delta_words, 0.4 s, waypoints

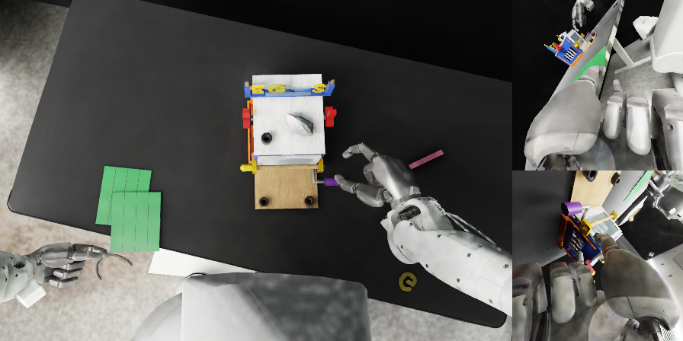R 192 904 143, -68 69 25, -37 -3 -93, 40, tips -49 -71 199, -46 -120 200, -24 -78 96, -5 -82 91, 16 -87 80. L -367 1011 -50, 100 4 -4, -4 100 -1, 30, tips -45 76 197, -44 113 197, -25 77 99, -5 79 94, 14 83 85. Camera 1012, 0 99 15, 100 0 0

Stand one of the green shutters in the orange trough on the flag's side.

R right 0 open 2i500500500r500500500 L up 4 away 27 tipaway 1 ccw 3 tipright 3 open 2t500501500i500499500
